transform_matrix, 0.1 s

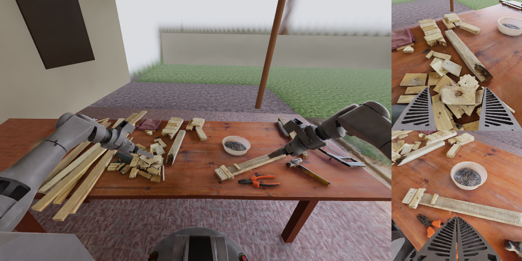R 364 -338 130, 45 36 -82, 62 -78 0, 0. L 430 300 87, 55 -38 -75, -57 -82 0, 119. Base. Camera -236 24 615, 86 0 -51, 1 -100 1
right matrix: 0.638 0.623 0.452 0.364 0.508 -0.782 0.361 -0.338 0.578 -0.001 -0.816 0.130; gripper: 0.000
left matrix: 0.613 -0.569 0.548 0.430 -0.426 -0.822 -0.378 0.300 0.666 -0.002 -0.746 0.087; gripper: 0.119
base: 0.000 0.000 0.000

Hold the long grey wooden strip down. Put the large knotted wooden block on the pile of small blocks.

left matrix: 0.612 -0.568 0.550 0.417 -0.424 -0.823 -0.379 0.310 0.668 -0.001 -0.744 0.118; gripper: 0.120
